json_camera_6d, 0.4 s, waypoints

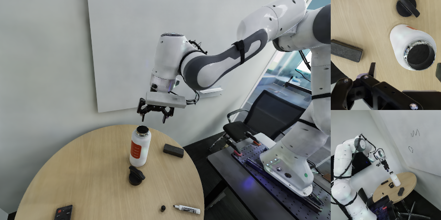R -54 52 583, -22 81 54, -96 -10 -24, 87. Camera 655, 21 -81 -55
{"arm": {"position": [-0.054, 0.052, 0.583], "rotation": [0.141, 0.575, -0.806, -0.964, -0.104, -0.243], "gripper": 0.087}}

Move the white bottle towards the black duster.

{"arm": {"position": [-0.098, 0.061, 0.585], "rotation": [0.107, 0.575, -0.811, -0.974, -0.104, -0.203], "gripper": 0.087}}
